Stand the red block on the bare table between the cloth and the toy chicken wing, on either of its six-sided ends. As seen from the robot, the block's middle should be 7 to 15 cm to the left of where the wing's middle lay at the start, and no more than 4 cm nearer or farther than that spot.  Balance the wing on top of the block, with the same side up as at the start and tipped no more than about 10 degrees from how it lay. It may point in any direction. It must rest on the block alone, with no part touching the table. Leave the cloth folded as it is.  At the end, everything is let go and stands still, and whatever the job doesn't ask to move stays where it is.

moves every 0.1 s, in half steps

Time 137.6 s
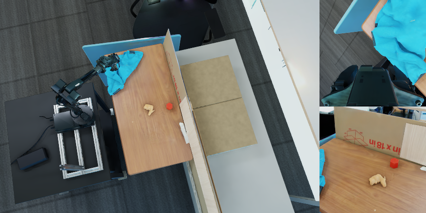C576 R442810380466591525426458553051

R525500486496506495500
R549504472490512491500
R567506463490514491500
R569506462491512493500
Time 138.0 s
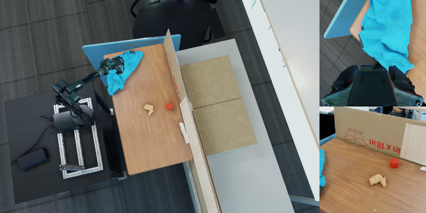C576 R449810376473593524427464558051

R566506461490512496500
R545508473493508498500
R547510473492508497500
R556512467490508496500
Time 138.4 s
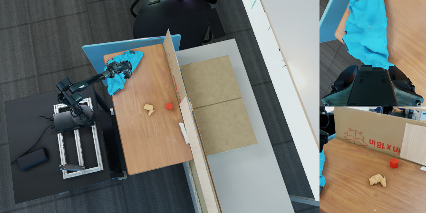C576 R459810370478595522429469563051

R566512461490510496500
R543512472493508498500
R545514472493508498500
R556514467490508497500
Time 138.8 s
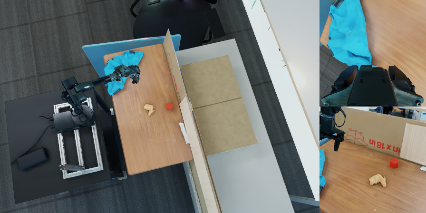C576 R472812363483597518431475568051

R565516459490512497500
R543514472493508498500
R545514472493506498500
R555516470490506497500
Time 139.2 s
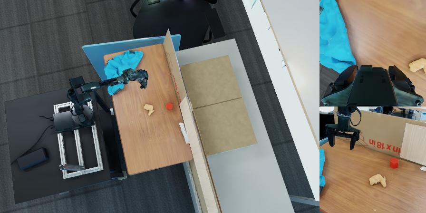C576 R480813358487598516434479572051

R564518462490510496500
R543518472493508498500
R543518472493508498500
R554520468490508497500
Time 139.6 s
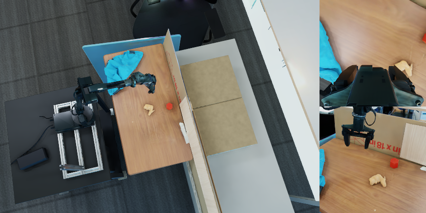C576 R492815351492599511438486577051

R564522462490510497500
R543520472494508500500
R541520473493506498500
R552522469492508497500
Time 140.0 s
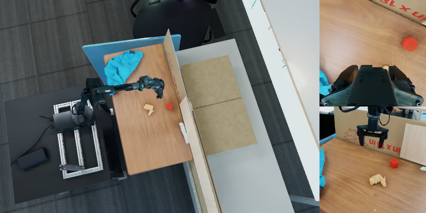C576 R503817345496600508441491581051

R562526462492510497500
R542524470494508500500
R539528474491508499500
R545530473490508497500
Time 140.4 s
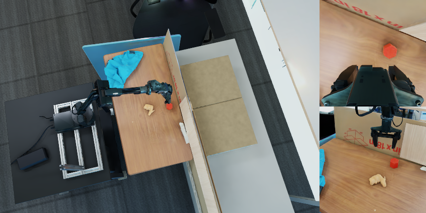C576 R513820340500600504445497583051

R548532470493508498500
R540532471494508500500
R519522484496506501500
R503528492
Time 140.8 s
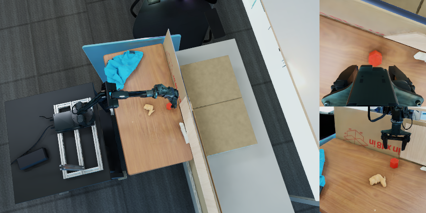C576 R519824335502600501448500585051

R498532494
R500532494
R500532494
R500528494
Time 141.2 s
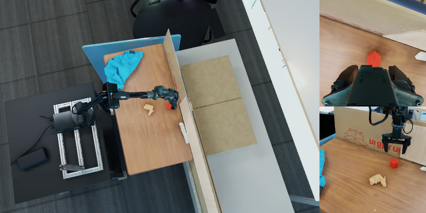C576 R519827334501600501448500586051

R499526496
R499526496
R499526496
R499524498
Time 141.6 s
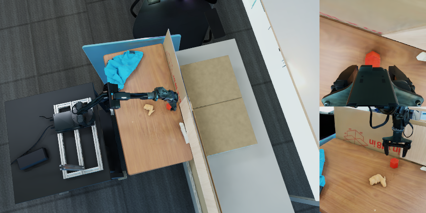C576 R519830333501600501449500586051

R499516498
R500512500
R501512502
R501510502
R501510502
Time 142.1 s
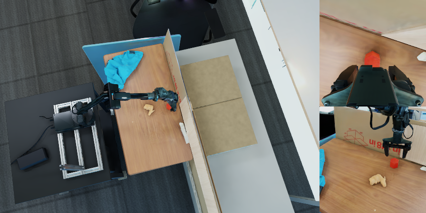C576 R519831333501600501449500586051

R501510502
R500508500
hold
hold
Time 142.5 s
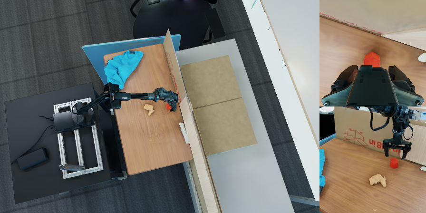C576 R519832333501600501449500586051

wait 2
R497514510
R499522513498502501500
R496520512
R497520510
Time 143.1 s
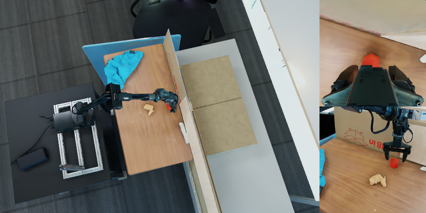C576 R519835333500600500450500587051

R498518512
R497518508
R495518509
R497512508
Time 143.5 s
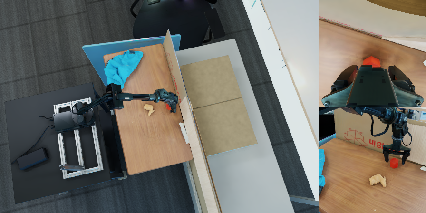C576 R520838333501600500450500587051

R498512507
R498514507
R497512510
R497506510500498500460
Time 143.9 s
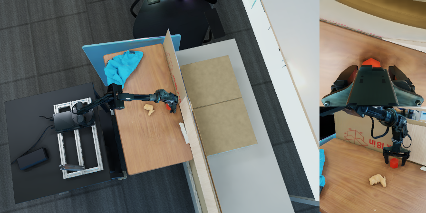C576 R520841333501600500450500587044

R497500508500498500460
R497500508500498500463
R497502508500498500470
R497500508500498500470
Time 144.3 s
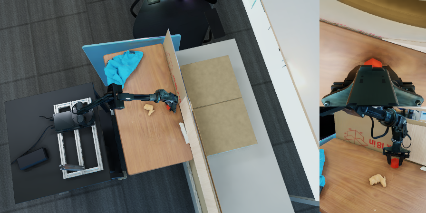C576 R520841333501600500450501587030

R498500507500500500470
R498500507
R497502503
hold
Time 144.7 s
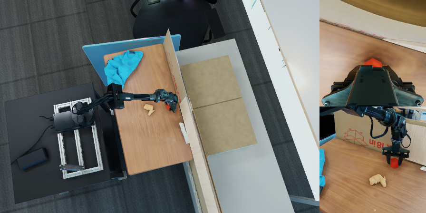C576 R520841333501600500450501587030

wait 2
R499472503
R500444500
R477424518500510500490
R461412531501520497490
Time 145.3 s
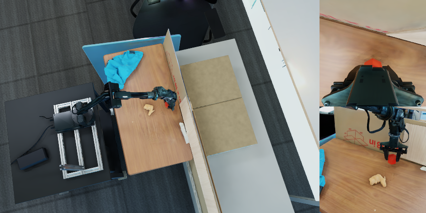C576 R516833336500600500456500590030

R447436540501518497490
R442464544501514497490
R443480542499512498490
R450488541500514496490
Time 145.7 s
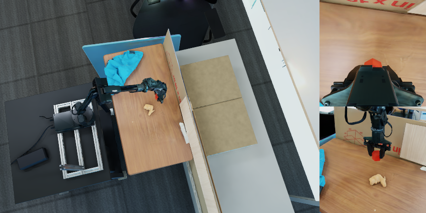C576 R504828345498600499467500594030

R449496544500514496490
R448500542501514497490
R451512539501512497490
R456520537501512497490
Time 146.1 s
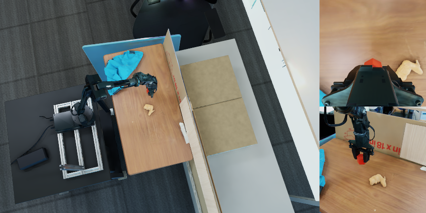C576 R493832353498600499478500598030

R464520529501510497490
R475514523501508497490
R485514517501508497490
R493516509501508497490
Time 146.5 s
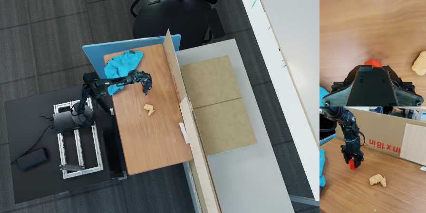C576 R488835357499600499484500599030

R498516505501510497490
R499514503502508499490
R499516503500506500490
R498514501500506500490
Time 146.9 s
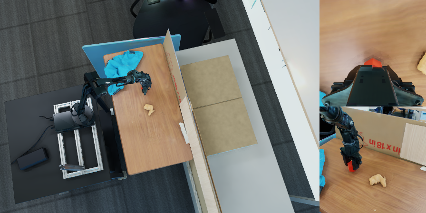C576 R487839358500600500489500599030

R501510502
R502510499
R506512498
R506508498500504500514
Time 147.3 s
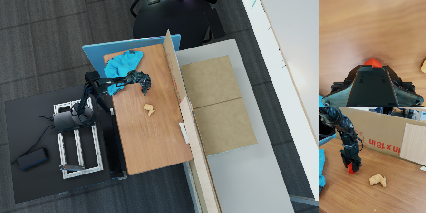C576 R486841358500600500490500599030

R506502498500502500511
R506502498500502500509
R506500498
R506498500
R506498500
R504498499
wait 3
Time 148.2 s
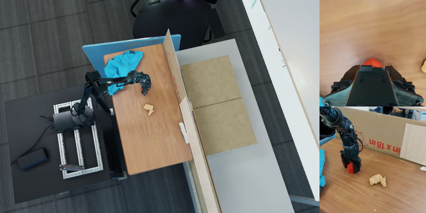C576 R486841358500600500490500600039

R502470499500500500511
R500440500500500500511
R505426479502512499506
R510422461503524497500
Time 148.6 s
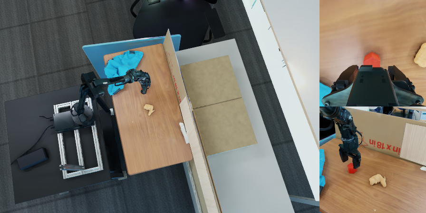C576 R486834358499600500492500600049

R512444437501530497500
R513466424499530498500
R507482437500522500500
R504498440500520500500
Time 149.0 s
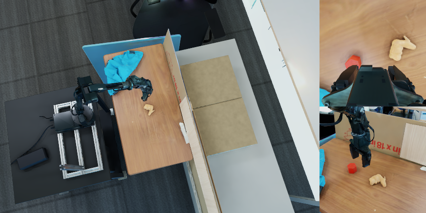C576 R488827346501600500511500599049

R505506442500520500500
R504508445498520501500
R506504461500514500500
R503512475500508500500
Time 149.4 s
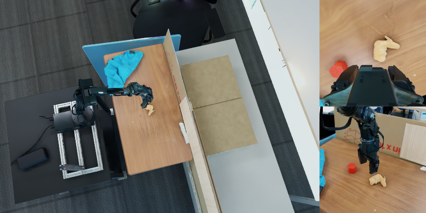C576 R489828338500600500521500598049

R502518482
R500518483
R500518485
R499516487
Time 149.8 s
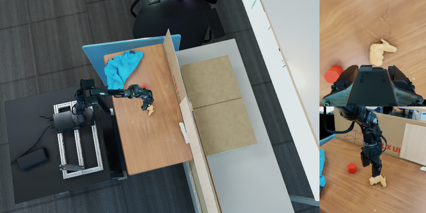C576 R489831335501600500522500597049

R499516487
R497516488
R499516486
R498510490
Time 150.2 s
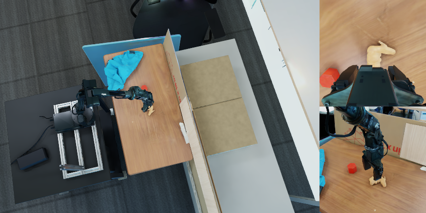C576 R489834334501600499522500598049

R497506493
R498504494
R499502496
hold
R499502496
hold
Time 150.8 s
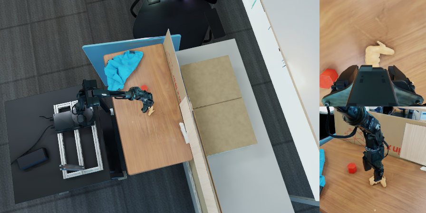C576 R489834333500600499522501597049

hold
hold
R499512498
R501522497
R499518498
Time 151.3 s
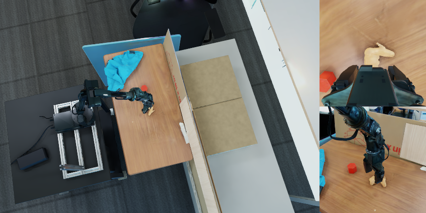C576 R489837333501600499522501597049

R500514500
R500514500
R500514500
R501514502
